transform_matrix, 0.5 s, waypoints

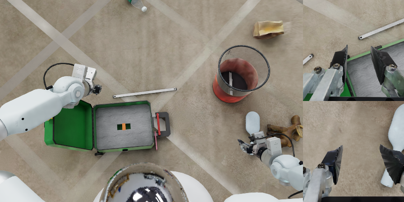R 275 -461 152, 52 14 -84, 15 -99 -8, 51. L 558 186 273, 37 -17 -91, -37 -93 2, 32. Camera 99 -10 1425, 30 -3 -95, -10 -99 0
right matrix: 0.839 0.148 0.523 0.275 0.084 -0.986 0.144 -0.461 0.537 -0.077 -0.840 0.152; gripper: 0.051
left matrix: 0.852 -0.367 0.373 0.558 -0.327 -0.930 -0.169 0.186 0.409 0.022 -0.912 0.273; gripper: 0.032

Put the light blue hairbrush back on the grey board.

right matrix: 0.872 -0.169 0.459 0.239 -0.154 -0.986 -0.071 -0.533 0.464 -0.009 -0.886 0.146; gripper: 0.052
left matrix: 0.674 -0.595 0.438 0.622 -0.492 -0.804 -0.334 0.311 0.551 0.010 -0.835 0.363
